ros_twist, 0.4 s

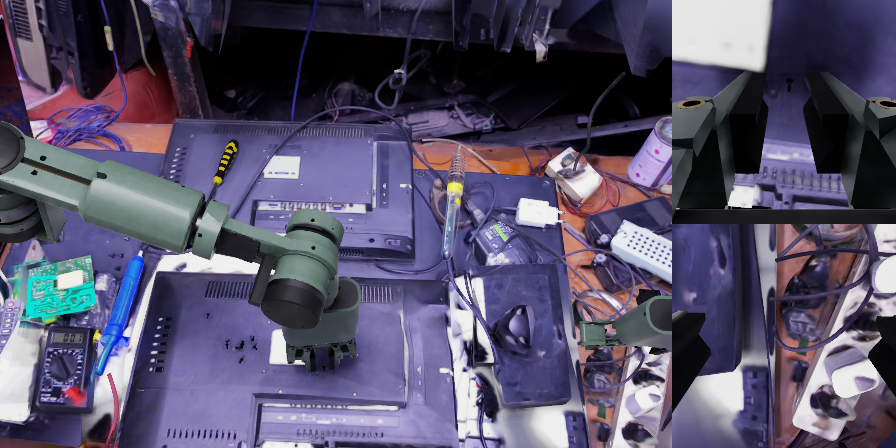R 400 -456 123, 24 1 -97, -2 -100 -1, 75. L 359 -34 110, 0 0 -100, 16 -99 0, 19. Camera 11 -75 967, 56 3 -83, 6 -100 0

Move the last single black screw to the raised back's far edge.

right_twist: {linear: {x: 0.000, y: 0.000, z: 0.000}, angular: {x: 0.00, y: 0.00, z: 0.00}}
right_gripper: {position: 0.075}
left_twist: {linear: {x: -0.009, y: -0.005, z: -0.001}, angular: {x: 0.00, y: 0.00, z: 0.02}}
left_gripper: {position: 0.020}
